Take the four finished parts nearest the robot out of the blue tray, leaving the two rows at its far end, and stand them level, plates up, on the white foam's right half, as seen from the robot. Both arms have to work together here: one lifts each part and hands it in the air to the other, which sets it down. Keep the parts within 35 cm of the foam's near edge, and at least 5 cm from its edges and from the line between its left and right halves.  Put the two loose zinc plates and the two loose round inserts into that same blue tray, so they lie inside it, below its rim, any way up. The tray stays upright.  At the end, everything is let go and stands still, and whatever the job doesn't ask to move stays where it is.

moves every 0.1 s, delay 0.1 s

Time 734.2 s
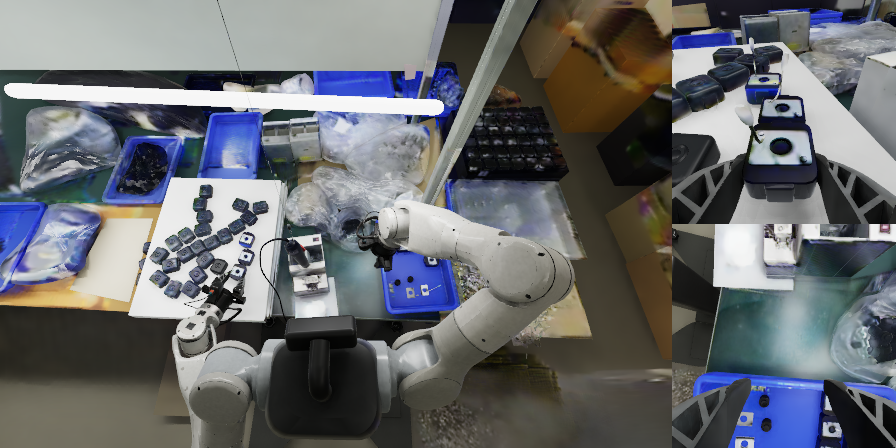C563 R527743342481598501486497599055e574630292 L408768336527544586596500470044e422735207

R589567533500505498500e507533530
R597565515499503495500e507534526
R595557499498501493500e506531521
R585545488497499493500e505527516
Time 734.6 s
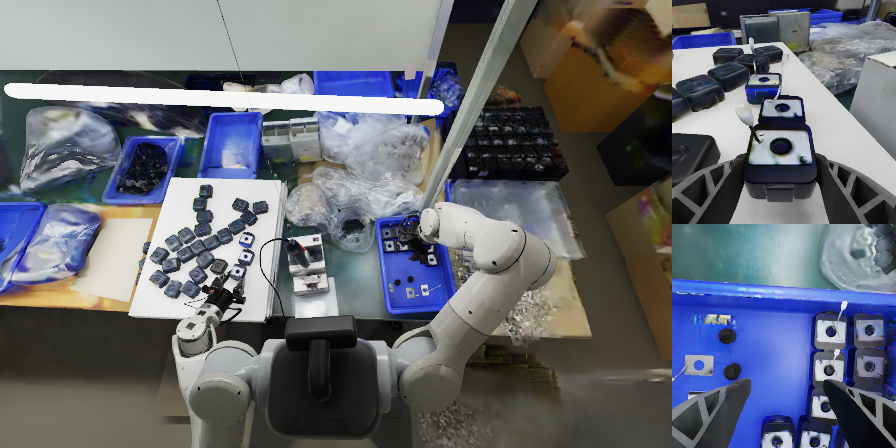C563 R562769354483599503490495599055e577642303 L408768336527544586596500470044e422735207

R566532485496498494500e504522511
R541518489497499496500e502514507
R516507496e500505503
R504502500
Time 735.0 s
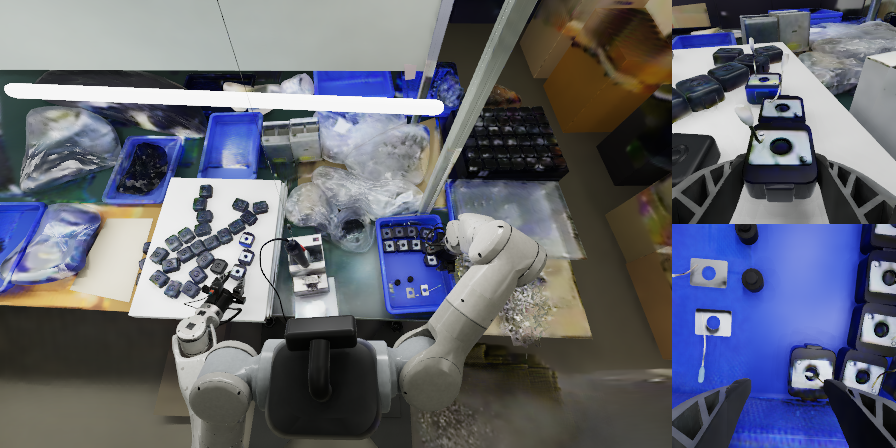C563 R585780349489599499488500599055e578650307 L408768336527544586596500470044e422735207

hold
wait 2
R500506501500499502500
R500512501499498504500
R502515499499498504500
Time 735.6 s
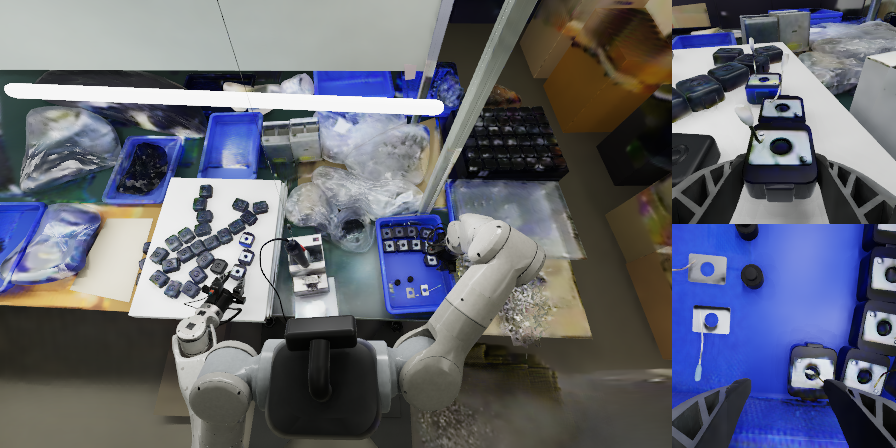C563 R585781349487599498486500599055e579652308 L408768336527544586596500470044e422735207

R502515499499498503500
R501515500499498504500
R501515500499498504500
R502512499499498503500
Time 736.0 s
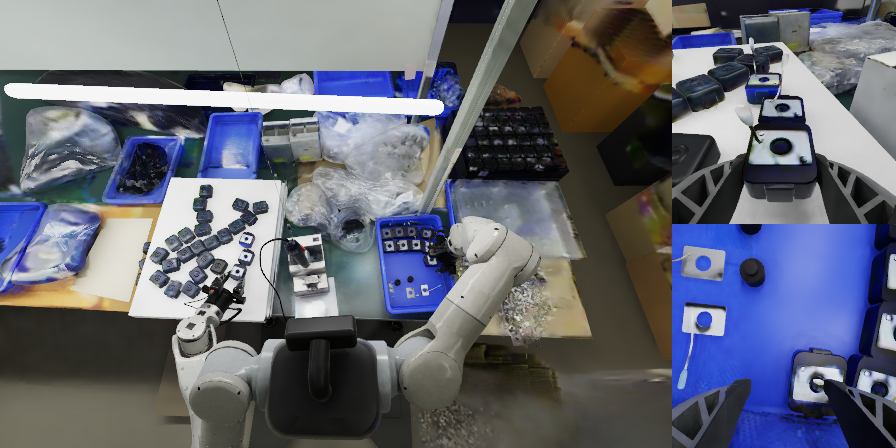C563 R585787349481598497483500599055e580659310 L408768336527544586596500470044e422735207

R501512499
R501513500
R497508495
R494503491
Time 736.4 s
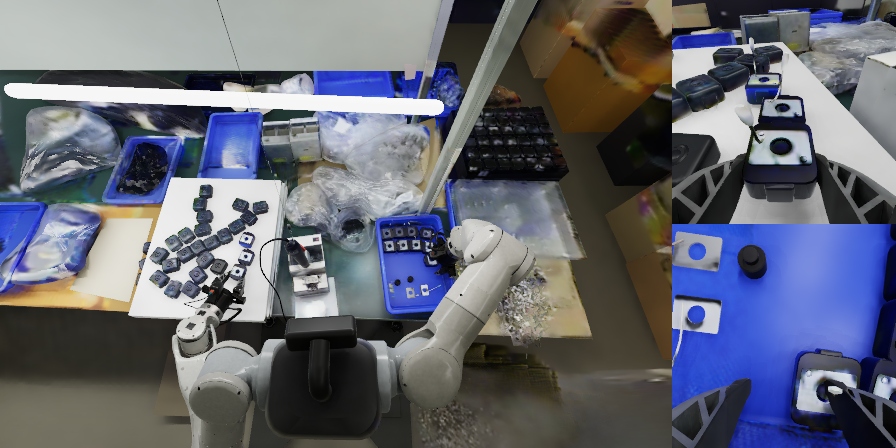C563 R585792349479598496481500598055e581663311 L408768336527544586596500470044e422735207

R493500488
R493500488
R497492493
R500484499
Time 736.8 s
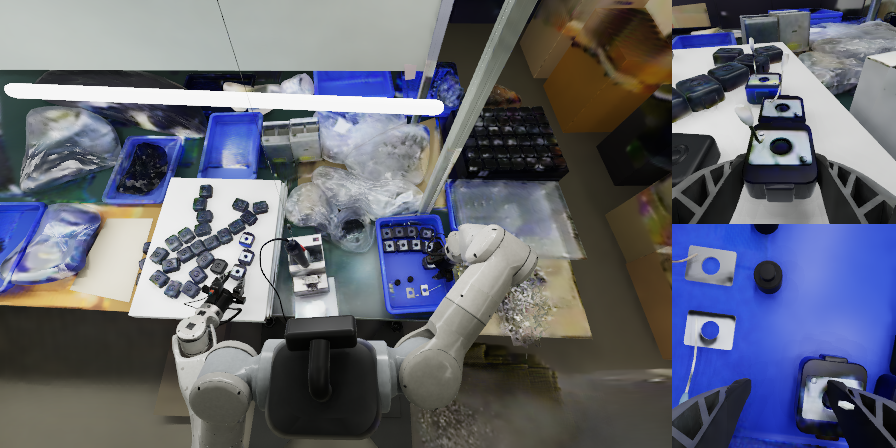C563 R583792345479598496481500598055e581661310 L408768336527544586596500470044e422735207

R503478518
R503475533
R502484527
R501496509
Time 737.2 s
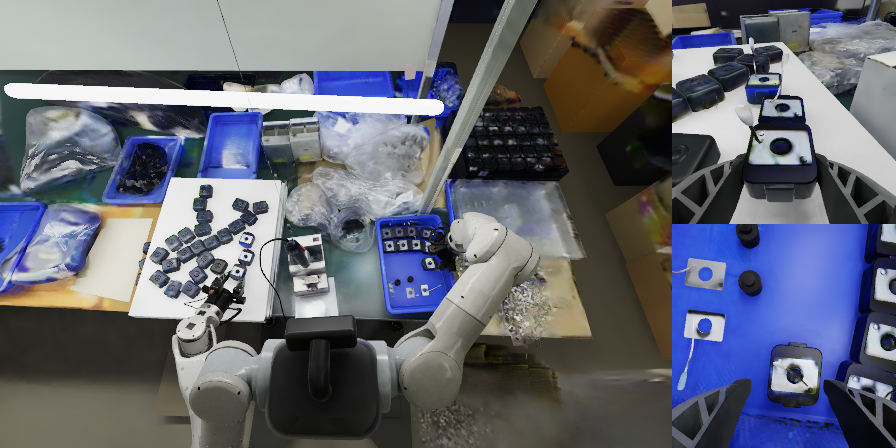C563 R584784352479598496482501598055e580658310 L408768336527544586596500470044e422735207

R500501499
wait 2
R500506500500498500500 L500503500
R500512500500496500500 L500506500
R500515500500495500500 L501508500
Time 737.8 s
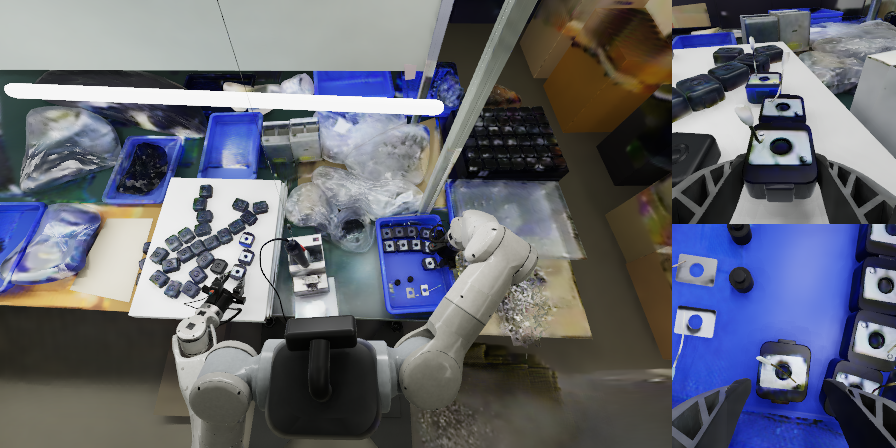C563 R584785353479598496480500598055e580659311 L408769335526544586596500470044e422735207

R500514501500495500500 L501507501
R500509501 L501504501
R500508501 L500502500501500499516
R500510501 L500500500501500499516
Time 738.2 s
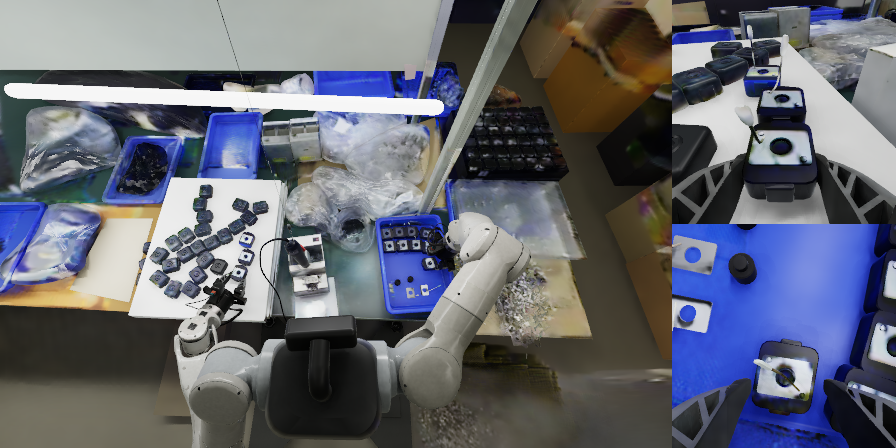C563 R584790353480598494475500597055e579664313 L408771335526544586596500470045e422735208

R500513500500500500495 L500498497500500500510
R500514500500500500495 L499496494
R499510500 L499497495
R499504501500500500479 L499496494
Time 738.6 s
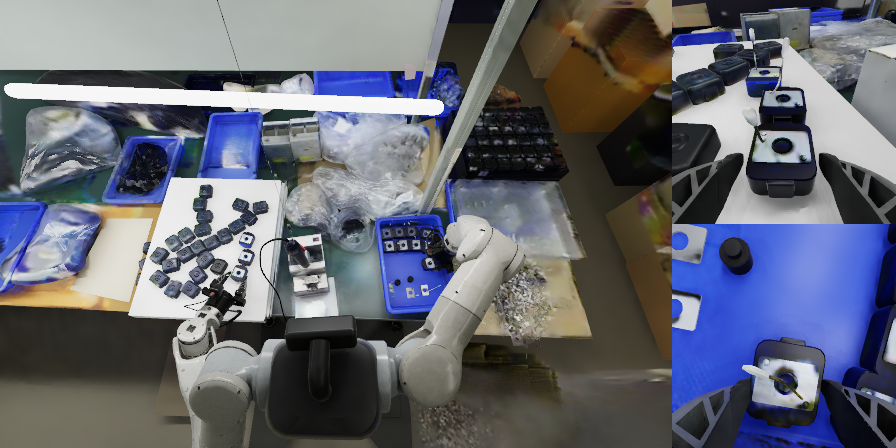C563 R584795353480598494475500597050e579667314 L407770334526544586596501471058e423734206

R499501502501500500480 L499495492
R500476501501500500485 L494484476
R500452500500500500485 L489472460
R483452494500498496485 L503469464500507498500
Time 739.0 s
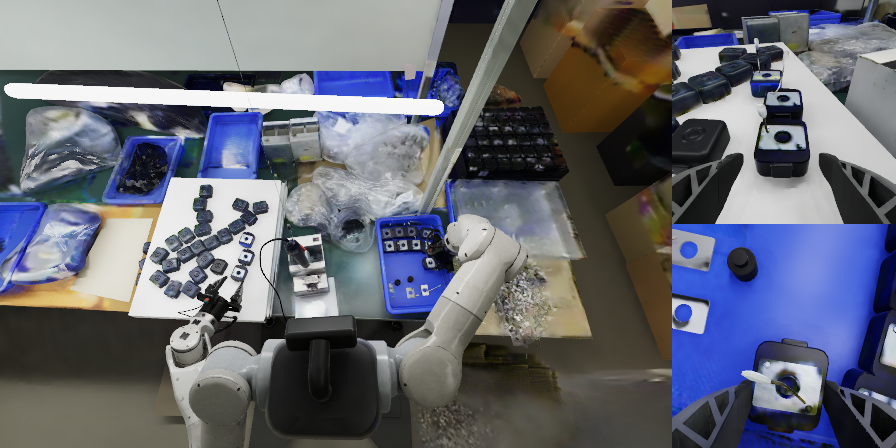C563 R584789353480598494474501597046e578663313 L405765327527544586596500470058e424730202

R464464483499496493490 L520470474500515496500
R454468476498495493490 L525469477501518496500
R456467477499495493490 L524470476501518496500
R457468477499495493490 L524471477500518496500
